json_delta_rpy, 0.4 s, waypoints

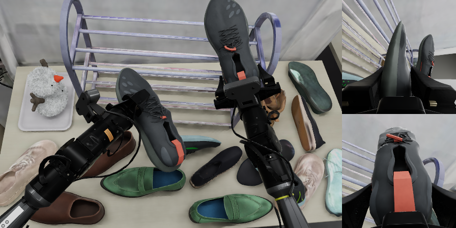R 408 -256 425, 98 -1 -19, 7 -91 41, 95. L 337 13 423, 76 -56 -32, 7 -42 91, 46. Camera -3 6 1046, 43 -10 -90, -5 -99 9

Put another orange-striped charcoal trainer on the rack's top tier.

{"right": {"position": {"x": 34.7, "y": -9.7, "z": -15.3}, "rotation": {"roll": 10.5, "pitch": 10.7, "yaw": -6.5}, "grip": 0.54}, "left": {"position": {"x": 0.1, "y": 0.0, "z": -0.1}, "grip": 0.00}}
